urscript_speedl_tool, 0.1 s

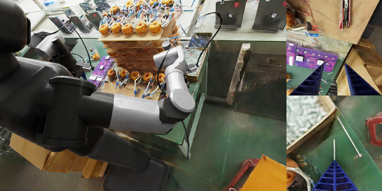R -17 733 463, 14 99 9, 50 1 -87, 1. L -566 562 520, -7 100 -6, -6 -7 -100, 51. Camera 746, -28 81 52, 94 33 0

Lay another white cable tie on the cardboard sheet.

speedl(in_tool([-0.034, 0.006, -0.196, 0.02, -0.04, -0.24]), a=5) # right
rq_move(255) # right
speedl(in_tool([0.000, 0.000, 0.000, 0.00, 0.00, 0.00]), a=5) # left
rq_move(128) # left
